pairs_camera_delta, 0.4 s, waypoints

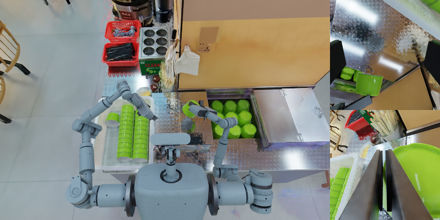R 171 -40 1307, -47 -37 80, 84 8 53, 2. L -84 18 1235, 33 30 90, -53 -73 44, 88. Camera 1427, -2 -48 -88

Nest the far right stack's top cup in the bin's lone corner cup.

R: position x=-109 y=+27 z=-35 rotation rx=-3.1 ry=-8.9 rz=+0.5 grip=-2 | L: position x=+58 y=+0 z=+0 rotation rx=+4.3 ry=+5.5 rz=+4.6
